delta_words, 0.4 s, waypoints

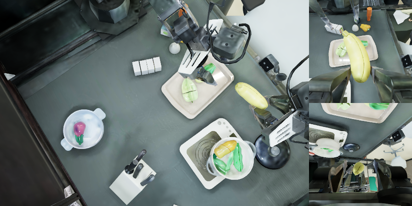R 167 565 201, 64 67 -37, 53 -4 84, 57. L 267 582 121, -43 67 61, 84 4 54, 33. Camera 758, 0 98 21, 100 0 0

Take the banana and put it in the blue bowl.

R right 20 up 26 near 19 tipnear 8 ccw 8 tipright 9 open 1 L up 1 tipaway 0 close 16
